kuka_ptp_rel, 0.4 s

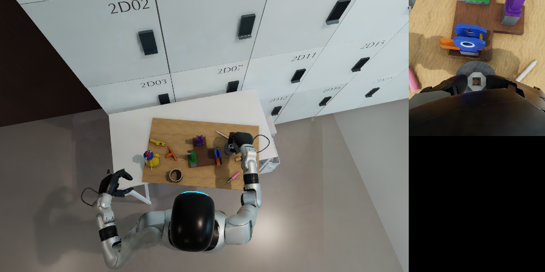R joints -35 -25 12 24 -45 7 33, 373 -130 77, -14 47 -87, 95 30 1, 21, tips -26 71 135, -26 99 127, -55 42 57. L joints 43 41 40 -18 -5 0 -32, 152 287 134, 21 -80 -56, 97 23 3, 29, tips 27 63 128, 31 101 127, 56 43 50. Camera -14 -21 1181, 36 2 -93, 8 -100 1

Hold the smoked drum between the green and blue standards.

R: PTP_REL {A1 -10.40, A2 -2.74, A3 -0.07, A4 -6.60, A5 0.30, A6 6.69, A7 14.86}
R: GRIP(0.0)
L: GRIP(34.2)
